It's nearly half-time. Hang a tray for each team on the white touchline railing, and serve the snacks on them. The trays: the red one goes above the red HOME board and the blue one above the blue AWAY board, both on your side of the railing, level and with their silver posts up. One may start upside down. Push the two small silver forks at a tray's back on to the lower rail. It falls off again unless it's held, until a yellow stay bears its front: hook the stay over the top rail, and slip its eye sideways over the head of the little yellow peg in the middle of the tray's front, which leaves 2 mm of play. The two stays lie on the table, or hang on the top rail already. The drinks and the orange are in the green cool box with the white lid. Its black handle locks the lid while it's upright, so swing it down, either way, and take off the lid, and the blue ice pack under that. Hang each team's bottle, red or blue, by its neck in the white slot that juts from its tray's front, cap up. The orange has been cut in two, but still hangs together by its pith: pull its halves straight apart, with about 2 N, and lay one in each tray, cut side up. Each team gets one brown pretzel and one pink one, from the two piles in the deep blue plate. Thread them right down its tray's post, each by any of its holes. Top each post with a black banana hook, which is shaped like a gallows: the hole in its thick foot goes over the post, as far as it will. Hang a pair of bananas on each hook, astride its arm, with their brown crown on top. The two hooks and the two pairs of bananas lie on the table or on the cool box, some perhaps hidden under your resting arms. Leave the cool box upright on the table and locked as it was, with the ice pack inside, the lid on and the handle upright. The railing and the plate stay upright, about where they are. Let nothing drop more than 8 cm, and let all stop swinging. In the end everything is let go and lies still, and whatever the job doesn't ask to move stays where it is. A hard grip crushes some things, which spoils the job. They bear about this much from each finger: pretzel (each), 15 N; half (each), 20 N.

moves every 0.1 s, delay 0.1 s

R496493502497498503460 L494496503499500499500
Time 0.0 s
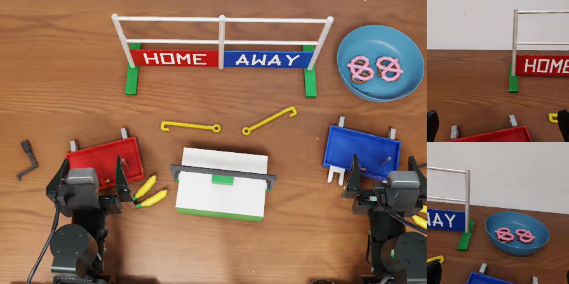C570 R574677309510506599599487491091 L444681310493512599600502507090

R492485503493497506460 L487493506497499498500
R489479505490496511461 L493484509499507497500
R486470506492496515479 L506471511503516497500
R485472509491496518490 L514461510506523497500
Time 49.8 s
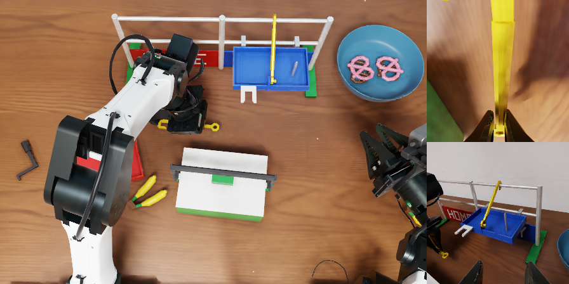C570 R564664317453517587588514545030 L493714338534594497516497599007

R470477516491484502500 L507466490514515486493
R467478515491483502500 L509469493515516485493
R465481514490483502500 L510470497516516485493
R464479513491483501500 L510470499517517485493
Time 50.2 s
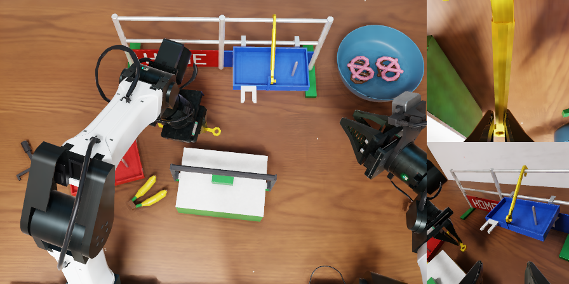C570 R555662321438530573579531554030 L494706334543590503528483595007

R463481511491483501500 L511472499518517485493
R462482510491482501500 L511473500519517485493
R461484509491482501500 L512473499519517486493
R459484508491482502500 L512472499519516486493
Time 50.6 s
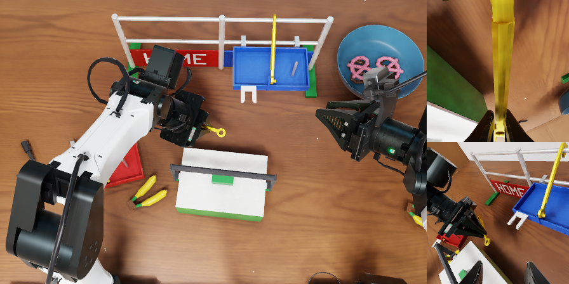C570 R544661324427540555568545558030 L497702333555583509539465585007

R457486505491482502500 L511472499519516487493
R456487503490482502500 L511472499520516487493
R455492498489482501500 L511473499520516488493
R454496495489483501500 L510473499520516488493
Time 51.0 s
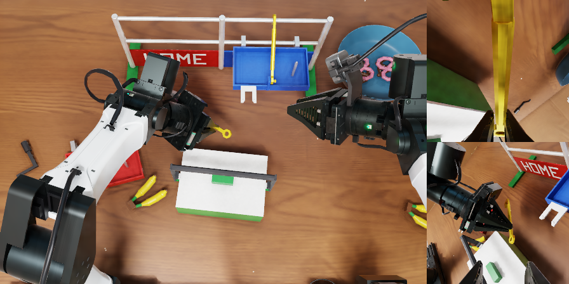C570 R531661325419548533557557559030 L501698332565575514546447571007

R466495496494487501500 L507476500515512490493
R472495500497491502500 L507476499516512490493
R473494503497494502500 L507474499518513490493
R477493503498495502500 L509472496521515489493
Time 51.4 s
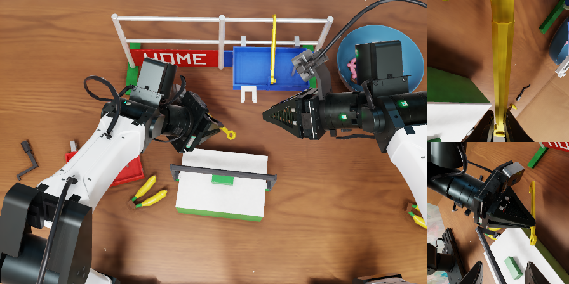C570 R522663323416552517551564558030 L504695331572568516549434557007

R485492504500497502500 L511471494522516489493
R492490505 L510471492522517489493
R493490505503499502500 L509472492522517489493
R493490505503499502500 L509472491523516489493
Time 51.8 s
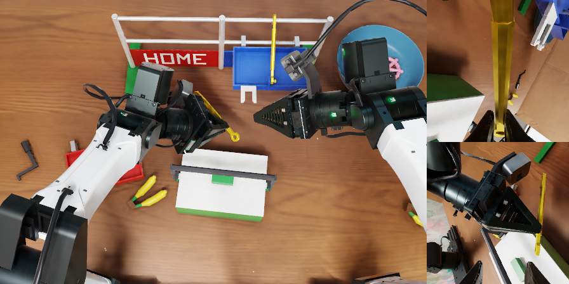C570 R519664322416552514549566557030 L506691330579559518550422537007

R493490504503498502500 L508471490524516489493
R494492502 L507470489524516490493
R496495502 L507469488525517490493
R498498500 L507469487526517490493
